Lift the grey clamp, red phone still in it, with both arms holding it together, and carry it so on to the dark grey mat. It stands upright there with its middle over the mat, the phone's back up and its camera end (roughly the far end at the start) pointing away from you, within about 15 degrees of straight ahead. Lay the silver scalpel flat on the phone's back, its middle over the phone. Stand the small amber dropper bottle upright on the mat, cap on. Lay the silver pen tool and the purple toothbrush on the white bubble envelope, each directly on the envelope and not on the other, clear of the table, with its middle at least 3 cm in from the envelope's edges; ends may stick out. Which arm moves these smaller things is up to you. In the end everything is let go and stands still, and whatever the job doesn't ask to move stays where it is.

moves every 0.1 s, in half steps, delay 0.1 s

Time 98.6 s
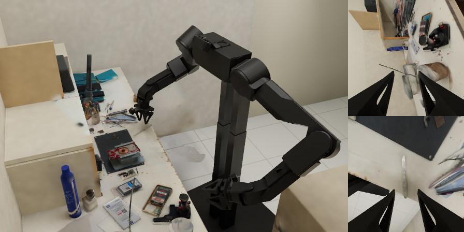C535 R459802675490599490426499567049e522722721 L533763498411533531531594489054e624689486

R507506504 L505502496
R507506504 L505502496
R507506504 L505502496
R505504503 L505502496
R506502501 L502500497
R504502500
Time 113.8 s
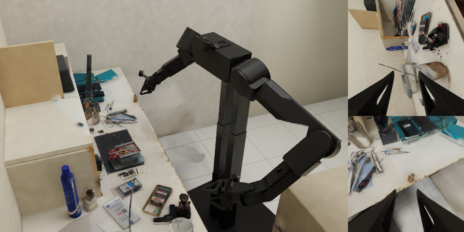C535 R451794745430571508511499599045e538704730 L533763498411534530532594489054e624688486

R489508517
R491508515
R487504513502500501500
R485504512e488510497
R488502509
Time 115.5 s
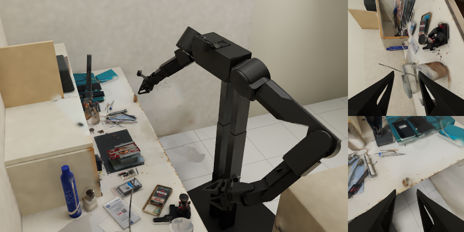C535 R448797749429570508511499599045e532707729 L533763498411534530532594489054e624688486

R464562513
R470564522501506498500
R481556523502506497500
R486550519502506497500
R498528518502504497500
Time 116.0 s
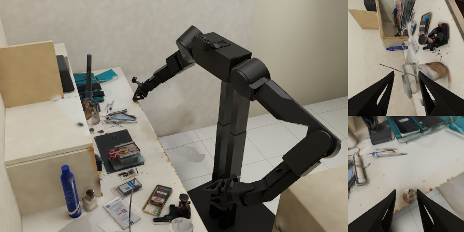C535 R438809750427568507511501599045e519717724 L533763498411534530532594489054e624688486

R507514516
R510504511
R507504507
R507504504501500498460
R507504504501500498460
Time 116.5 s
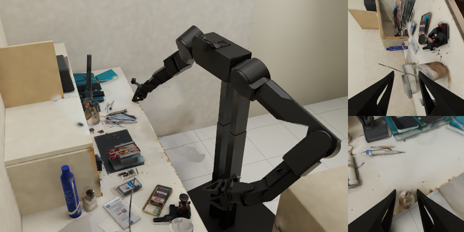C535 R438811751428569509512500599038e515718723 L533763498411534530532594489054e624688486

R505502503501500498469
R503502502501500498474
R503502502500500500474
R503502499500500500474
R511474502
R517448499
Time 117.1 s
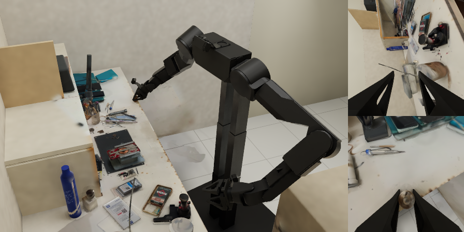C535 R438811752429570510512499599027e516717723 L533763498411534530532594489054e624688486

R521428489
R513426480498496503490
R499450476497496505490
R496480476494496506490
R500498486
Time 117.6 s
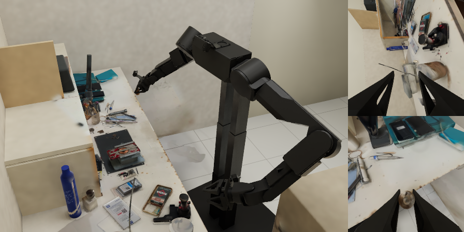C535 R442798752429570510511497599027e526709729 L534763498411534530532594489054e625688486

R501500491
R503500492
R501500494
R501500494
R500500496
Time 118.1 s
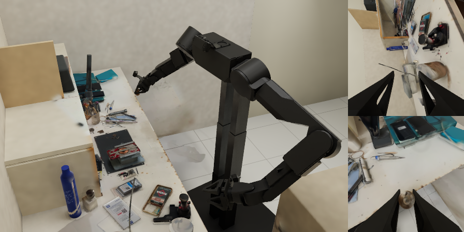C535 R442799751429570509511499599027e526709729 L534763498411534530532594489054e625688486

R499498497
hold
hold
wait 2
R499500471501496498490
R496500441501492498490
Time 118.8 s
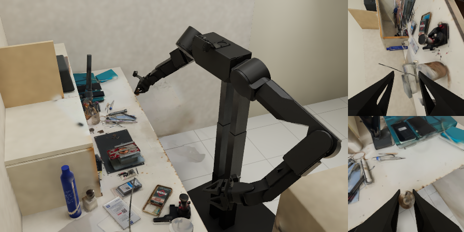C535 R441798751429570509512499599027e527709729 L534763498411534530532594489054e625688486

R494500423497488501490
R491500419500486500490
R495502421503486499490
R497502414498486499490
R500504443498490499490
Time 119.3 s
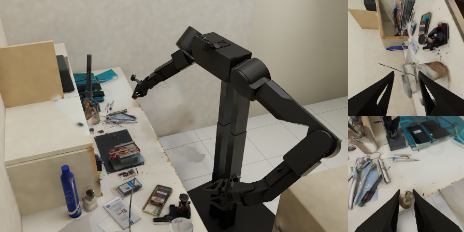C535 R439797734428569504505500600027e530710728 L534763498411534530532594489054e625688486

R496502446500490500490
R496502439503488499490
R493502413500486500490
R494502437500490500490
R490500437499490502490
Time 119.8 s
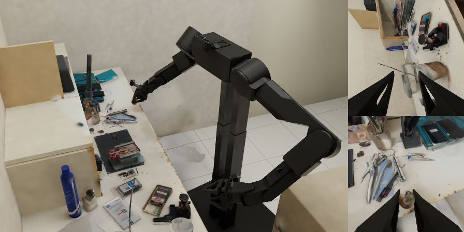C535 R440798721429570499497499600027e531712727 L534763498411534530532594489054e625688486

R484498431501490503490
R480496407496486502490
R481496432496490502490
R482494437500490504490e498526485
R484498431502490501490e497530482
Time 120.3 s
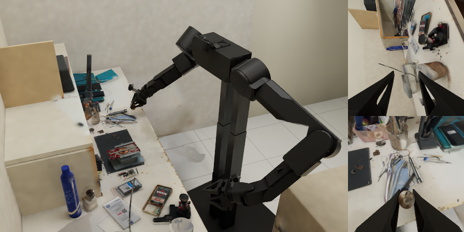C535 R439798708429570493490499599027e531715725 L534763498411534530532594489054e625688486

R483498410496490502490
R480492434497490505490
R482492437498490503490
R486498432501490503490
R481496408498488503490
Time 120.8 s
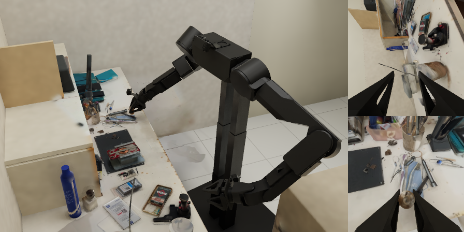C535 R438798694430571489484499599027e530720723 L534763498411534530532594489054e625688486

R483492433498492503490
R482492437498490503490
R484496431501490503490
R480494410498486503490
R483490433497490505490
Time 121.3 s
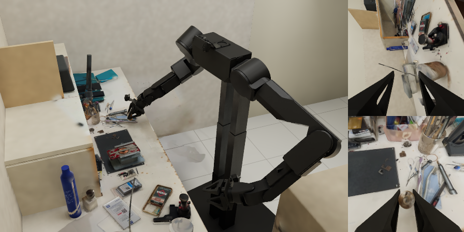C535 R437799679432571484476499597027e527724719 L534763498411534530532594489054e625688486

R484494443500492504490
R487500433502492501490
R482498407498488503490
R482492435497490505490
R484506446498492503490
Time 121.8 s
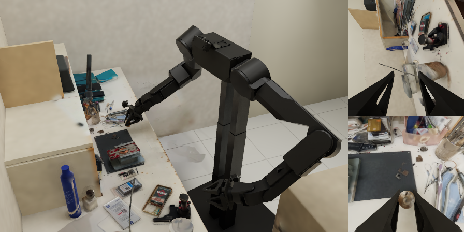C535 R436799663432571478469500595027e524730714 L534763498411534530532594489054e625688486

R487522445502494501490
R484526434499494502490
R488524455
R489530479504498500490
R488532485
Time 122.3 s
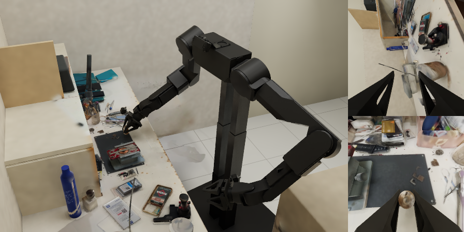C535 R435802651433570474465501593027e520736708 L534763498411534530532594489054e625688486

R488532485
R490526489
R491522492
R490514494
R490514494
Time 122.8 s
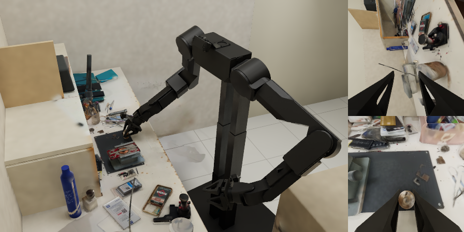C535 R434807649433570475465500594027e519739705 L534763498411534530532594489054e625688486

R489516495
R488520497
R489520498
R491512499
R490506496
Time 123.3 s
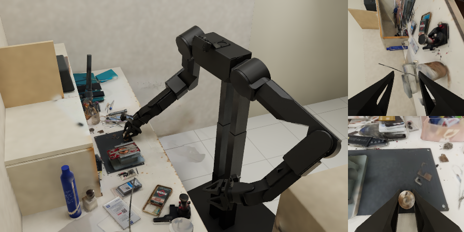C535 R434810649433570475465500594027e519740704 L534763498411534530532594489054e625688486

R490502496
R490502496
R490502496
R490502496
R492502497
R496502500
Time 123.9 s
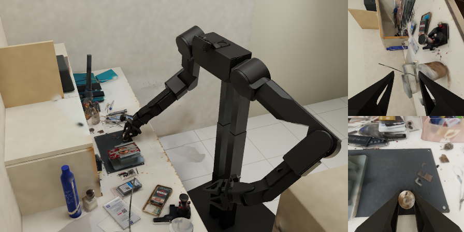C535 R433811648433570475465500594027e518740703 L534763498411534530532594489054e625688486

hold
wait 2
R498502499500498500524
R499502502500500500524
R499502502501500498521
hold
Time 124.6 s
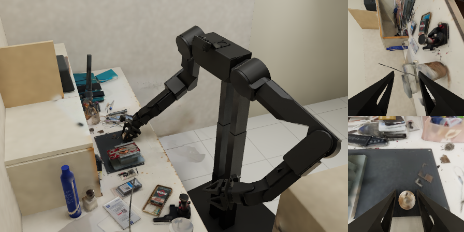C535 R433811648433570475464499593047e518740703 L534763498411534530532594489054e625688486

hold
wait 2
R516474505
R533450511
R539416524
R537400546500500500500
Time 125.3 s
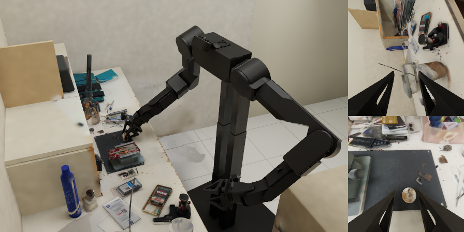C535 R436806649434571475464500593049e520738706 L534763498411534530532594489054e625688486

R506414558500508500495
R487438555498510499495
R482460564500514496500
R485476578504516493492
R485490578504516490492
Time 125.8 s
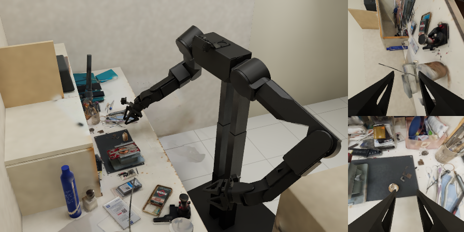C535 R435791663434572481473500596042e524729715 L534763498411534530532594489054e625688486

R484500579504518490500
R491504560504512493500e506490509
R495520565505512491494
R494528567503514492494
R492532570504516490500
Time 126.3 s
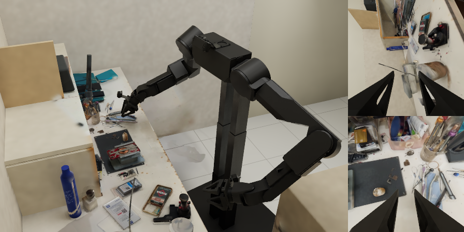C535 R430790675436576489483500599032e523727717 L534763498411534530532594489054e625688486

R491526560503512492500
R491512537502508497500
R489512529503506499500
R489514521
R491520525
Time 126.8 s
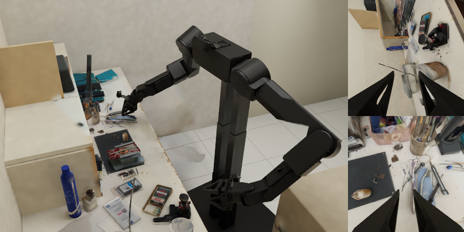C535 R429795685438578494490500600030e523726718 L534763498411534530532594489054e625688486

R495518523501504498500
R493514519
R492510516
R494512517499504497500
R496512518
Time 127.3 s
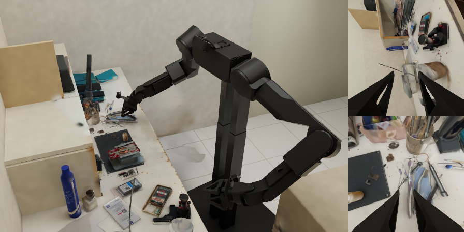C535 R428799688438579495492499600030e522727717 L534763498411534530532594489054e625688486

R493506515
R495504511
R496500507
R495498504
R497498505
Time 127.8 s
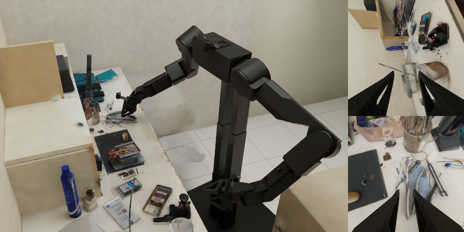C535 R428800690439579496493499600030e521727717 L534763498411534530532594489054e625688486

R497498505
R497500505
hold
hold
hold
hold
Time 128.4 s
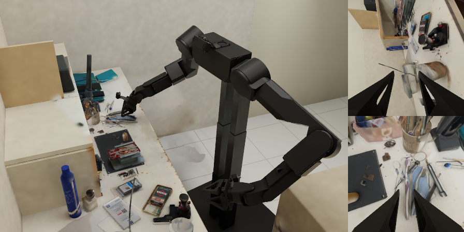C535 R428800690439579496493500600030e520727717 L534763498411534530532594489054e625688486

R493522500
R489544503
R492562505
R503570507502504497500
R511560505502504497500
R515548498
